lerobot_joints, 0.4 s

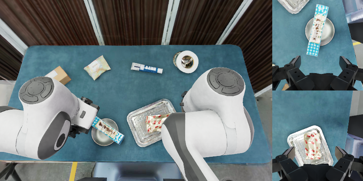R joints 3 -32 6 -161 3 130 49, 344 -200 222, 2 -2 -100, -100 -4 -2, 85. L joints -9 -33 -2 -164 0 132 54, 327 192 202, 1 1 -100, -94 34 -1, 85. Camera 195 -28 834, 38 2 -92, 2 -100 -2
{"right_j1.pos": 3.2, "right_j2.pos": -32.0, "right_j3.pos": 6.1, "right_j4.pos": -160.6, "right_j5.pos": 2.6, "right_j6.pos": 129.8, "right_j7.pos": 49.4, "right_grip.pos": 100, "left_j1.pos": -9.1, "left_j2.pos": -32.7, "left_j3.pos": -2.0, "left_j4.pos": -164.1, "left_j5.pos": -0.2, "left_j6.pos": 132.2, "left_j7.pos": 54.3, "left_grip.pos": 100}

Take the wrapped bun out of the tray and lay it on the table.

{"right_j1.pos": 5.3, "right_j2.pos": -21.2, "right_j3.pos": 9.4, "right_j4.pos": -162.0, "right_j5.pos": 4.8, "right_j6.pos": 141.4, "right_j7.pos": 53.6, "right_grip.pos": 100, "left_j1.pos": -13.6, "left_j2.pos": -21.2, "left_j3.pos": -2.0, "left_j4.pos": -167.2, "left_j5.pos": -1.2, "left_j6.pos": 146.2, "left_j7.pos": 61.0, "left_grip.pos": 100}
